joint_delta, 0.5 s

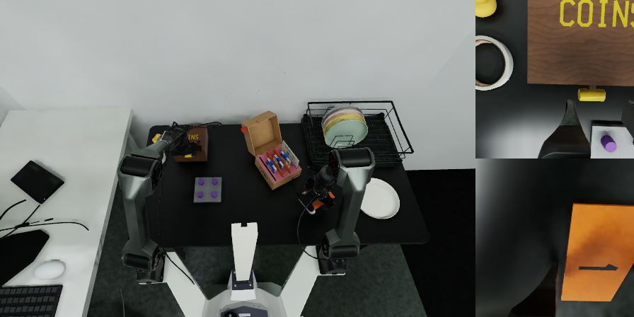R joints 2 118 -32 -84 11 -37, 255 -342 15, 11 -20 -97, 87 49 0, 79. L joints -13 122 -78 6 36 -19, 443 210 113, 25 1 -97, -2 -100 -1, 49. Camera -167 10 1078, 51 -2 -86, -5 -100 -1

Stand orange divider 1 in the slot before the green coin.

R498504495480499514483 L500500500500500500501
